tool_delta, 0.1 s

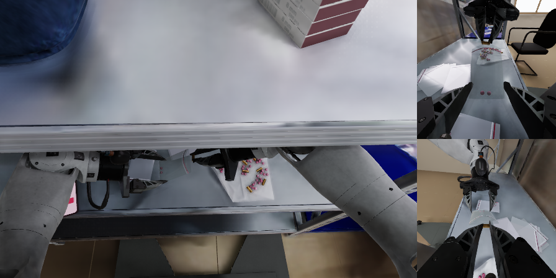R -20 569 249, -82 57 2, -2 -7 100, 18. L -106 626 236, 88 45 13, 15 -1 -99, 67. Camera 668, 2 88 47, 100 -3 0

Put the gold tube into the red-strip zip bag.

R502501501500500499496 L500500500500500500487
